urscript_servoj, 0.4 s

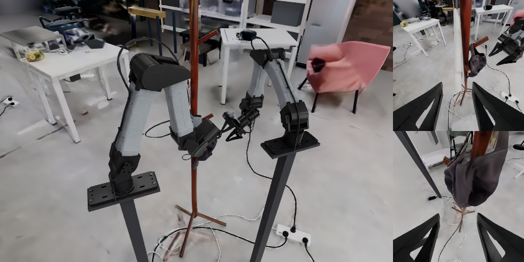R joints -6 150 64 -9 -54 -96, 321 -206 852, 3 81 -59, 100 -4 0, 68. L joints -80 114 30 30 -55 -42, 189 27 999, 87 -19 -46, -27 -96 -11, 53. Camera -548 276 1620, 75 -28 -60, -35 -94 0
servoj([-0.1020, 2.6148, 1.1104, -0.1541, -0.9414, -1.6806]) # right
rq_move(78) # right
servoj([-1.3979, 1.9822, 0.5185, 0.5152, -0.9662, -0.7317]) # left
rq_move(117) # left

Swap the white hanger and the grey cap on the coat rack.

servoj([-0.0908, 2.6289, 1.1264, -0.1363, -0.9797, -1.6849]) # right
rq_move(79) # right
servoj([-1.3979, 1.9822, 0.5185, 0.5143, -0.9662, -0.7316]) # left
rq_move(120) # left
